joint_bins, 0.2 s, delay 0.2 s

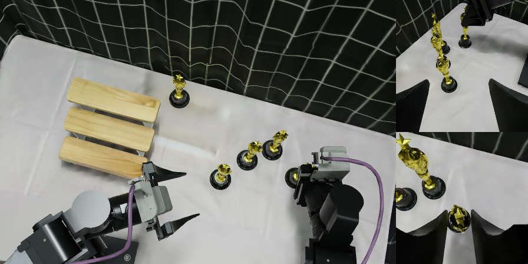R joints 1 40 19 -10 -10 -6, 257 -200 105, 84 19 -50, 22 -98 -1, 29. L joints -42 20 24 -15 18 3, 142 34 212, 49 -86 -18, -87 -49 0, 76. Camera 55 -5 1057, 24 5 -97, 21 -98 0

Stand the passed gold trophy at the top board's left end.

141 119 153 93 121 123 0 128 128 128 128 128 128 220
